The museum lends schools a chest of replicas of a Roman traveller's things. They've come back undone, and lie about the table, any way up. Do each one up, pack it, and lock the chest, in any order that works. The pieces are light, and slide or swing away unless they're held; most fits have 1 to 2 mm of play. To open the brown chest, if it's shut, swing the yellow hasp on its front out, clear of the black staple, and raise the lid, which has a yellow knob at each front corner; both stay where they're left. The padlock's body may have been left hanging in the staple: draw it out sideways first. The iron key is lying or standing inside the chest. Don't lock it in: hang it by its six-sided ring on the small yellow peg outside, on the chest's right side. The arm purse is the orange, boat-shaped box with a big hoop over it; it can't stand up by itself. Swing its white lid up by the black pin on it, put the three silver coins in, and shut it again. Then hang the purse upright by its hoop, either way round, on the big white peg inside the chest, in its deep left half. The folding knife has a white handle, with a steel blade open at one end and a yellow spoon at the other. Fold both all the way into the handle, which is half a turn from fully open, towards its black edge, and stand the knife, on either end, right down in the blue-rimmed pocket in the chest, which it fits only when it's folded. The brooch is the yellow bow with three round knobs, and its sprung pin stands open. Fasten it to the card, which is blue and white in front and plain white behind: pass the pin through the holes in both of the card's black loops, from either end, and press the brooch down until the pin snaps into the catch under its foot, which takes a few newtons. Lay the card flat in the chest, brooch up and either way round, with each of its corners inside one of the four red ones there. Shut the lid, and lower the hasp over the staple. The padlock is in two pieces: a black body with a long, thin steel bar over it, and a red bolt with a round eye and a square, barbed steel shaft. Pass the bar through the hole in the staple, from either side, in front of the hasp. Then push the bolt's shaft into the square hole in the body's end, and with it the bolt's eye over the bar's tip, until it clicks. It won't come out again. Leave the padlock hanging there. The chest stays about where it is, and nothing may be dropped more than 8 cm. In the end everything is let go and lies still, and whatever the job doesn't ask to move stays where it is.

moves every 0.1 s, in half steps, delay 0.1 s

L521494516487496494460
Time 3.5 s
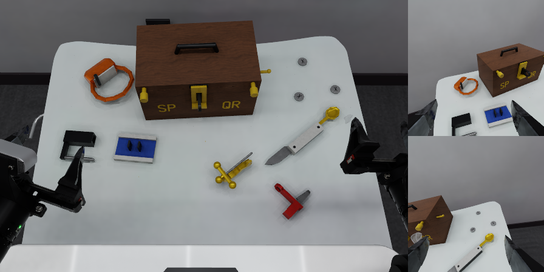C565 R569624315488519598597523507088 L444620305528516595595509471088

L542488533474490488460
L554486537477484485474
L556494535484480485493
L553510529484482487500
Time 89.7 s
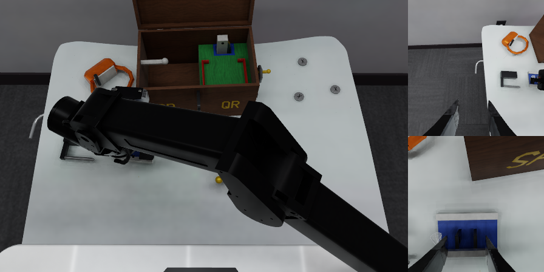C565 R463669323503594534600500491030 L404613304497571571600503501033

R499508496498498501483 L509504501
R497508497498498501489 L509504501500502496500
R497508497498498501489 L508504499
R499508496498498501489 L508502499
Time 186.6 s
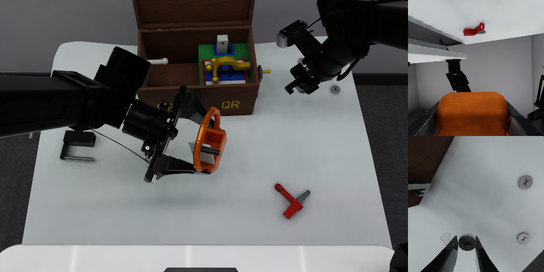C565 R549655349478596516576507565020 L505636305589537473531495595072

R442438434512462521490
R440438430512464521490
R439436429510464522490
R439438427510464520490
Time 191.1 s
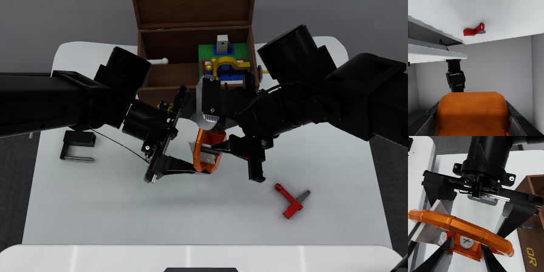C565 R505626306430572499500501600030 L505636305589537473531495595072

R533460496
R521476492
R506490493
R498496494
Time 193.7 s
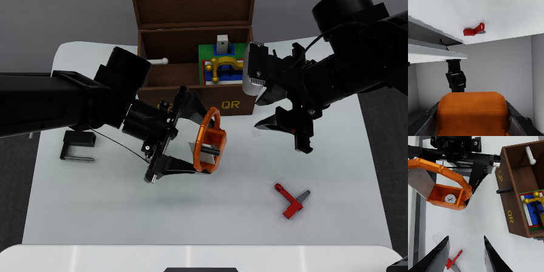C565 R524623316441581503511504599039 L505636305589537473531495595072

R561536544494510479500
R560536542496510478500
R560536540497508480500
R560538542495508481500
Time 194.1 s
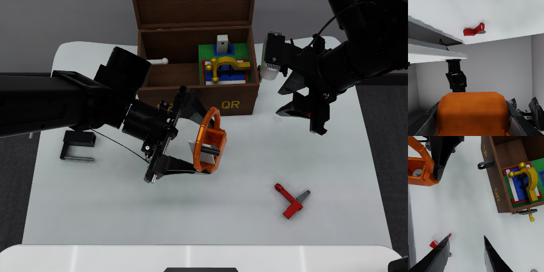C565 R534629325451587504518505598039 L505636305589537473531495595072

R560538542495508481500
R560538540495510481500
R560538540495510481500
R560538540493510481500
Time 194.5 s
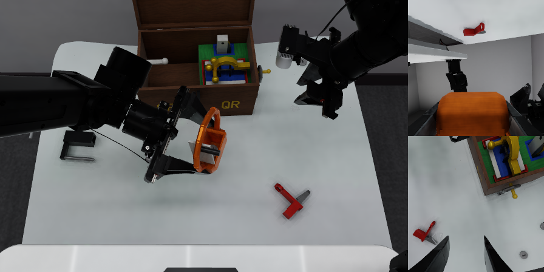C565 R545635334460591505525506597039 L505636305589537473531495595072

R560538540493508481500
R559540538492508479500
R558540536492508479500
R558540536492510479500
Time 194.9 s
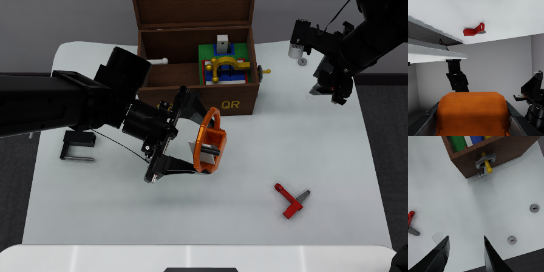C565 R554642343469595504531506595039 L505636305589537473531495595072

R559540538494510479500
R558538536495510481500
R559540538492510479500
R558542536492510479500
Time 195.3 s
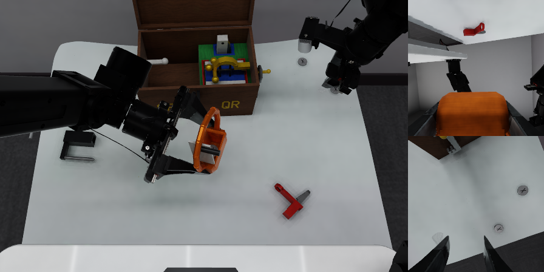C565 R564649351480598504537504593039 L505636305589537473531495595072

R553540529492510479500
R540526515494508485500
R529526509494508485500
R524528508494508485500
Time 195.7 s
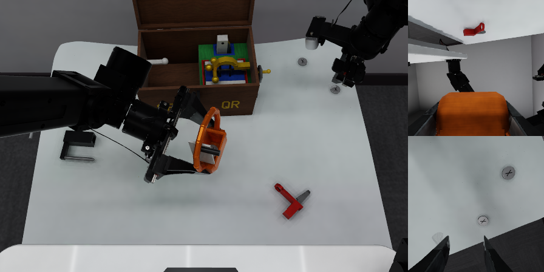C565 R571655357488599502542503591039 L505636305589537473531495595072

R524530506493508486500
R521524505496506489500
R518518504496506489500
R516516503497506491500
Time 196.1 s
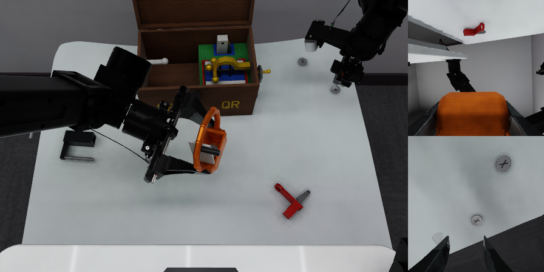C565 R574659359494600501545502589039 L505636305589537473531495595072

R515514501497506491500
R515514501497504491500
R518514502497504491500
R515512501497504491500
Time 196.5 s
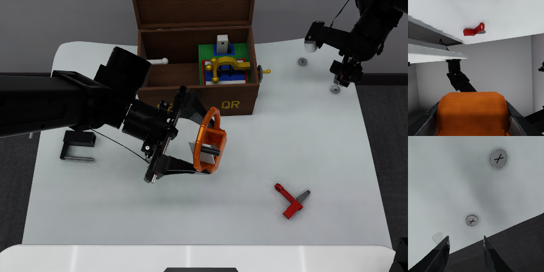C565 R575662360497600500547502588039 L505636305589537473531495595072

R511508496495504493500
R509504495496502495500
R508502493
R508502493
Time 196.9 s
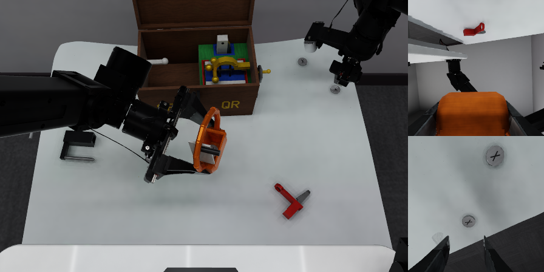C565 R576662361498600500547501588039 L505636305589537473531495595072

R507504491
R507504491
R507504491
R507504491
R507504491
R507504491
R507504491
R507504491
R505504492
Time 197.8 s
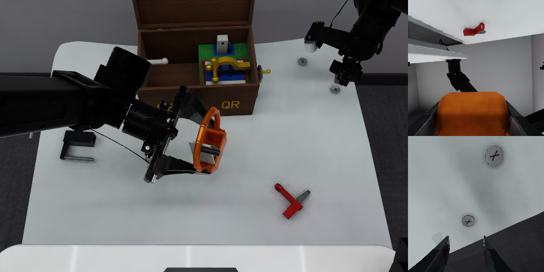C565 R576662360499600499547501588039 L505636305589537473531495595072

R504502494
hold
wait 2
R502524499
R502548499
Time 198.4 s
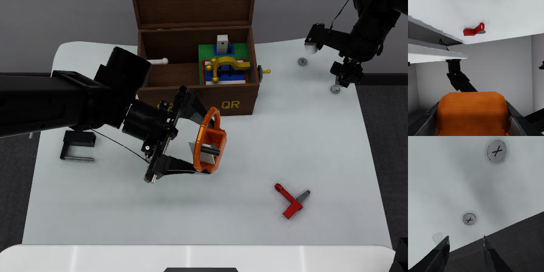C565 R576663360499600498548502588039 L505636305589537473531495595072

R501540502
R500530504
R500528506
R501528504
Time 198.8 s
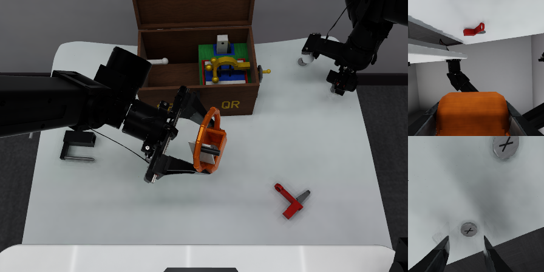C565 R576671359500600498548502588039 L505636305589537473531495595072

R501518504
R500506504503502501471
R500504504502502499471
R498502501500500500483
